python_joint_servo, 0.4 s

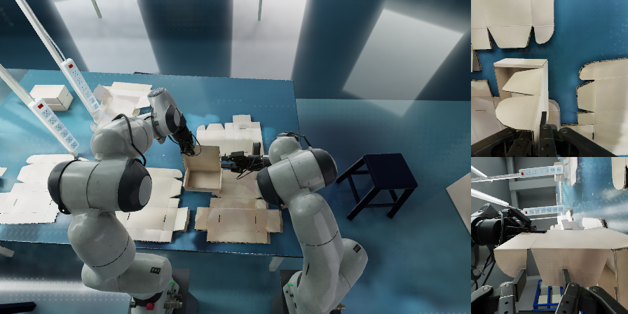R joints 42 37 -35 -126 111 77 -58, 501 46 190, 1 100 0, -7 0 -100, 52. L joints -3 9 -3 -120 -19 125 -82, 546 192 203, -6 -26 -96, 100 -6 -4, 3. Camera -138 -7 1170, 56 0 -83, 1 -100 1
right.servo_j([0.739, 0.642, -0.607, -2.193, 1.931, 1.345, -1.017])
right.gripper.move(0.052)
left.servo_j([-0.058, 0.153, -0.051, -2.089, -0.333, 2.183, -1.424])
left.gripper.move(0.003)

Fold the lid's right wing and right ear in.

right.servo_j([0.765, 0.602, -0.597, -2.239, 1.995, 1.387, -1.057])
right.gripper.move(0.053)
left.gripper.move(0.000)
